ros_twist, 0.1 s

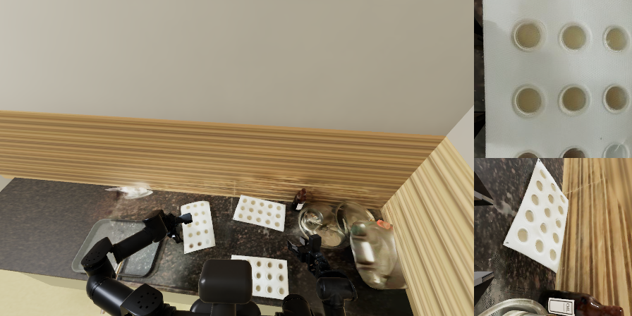R 385 -314 119, 80 37 -47, 33 -93 -17, 70. L 434 312 14, 6 -23 -97, -96 -28 1, 70. Camera -83 -54 1203, 70 4 -72, 5 -100 -1

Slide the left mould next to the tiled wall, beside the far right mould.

right_twist: {linear: {x: 0.000, y: 0.000, z: 0.000}, angular: {x: 0.00, y: 0.00, z: 0.00}}
right_gripper: {position: 0.070}
left_twist: {linear: {x: 0.078, y: -0.121, z: 0.005}, angular: {x: 0.04, y: -0.05, z: -0.12}}
left_gripper: {position: 0.070}
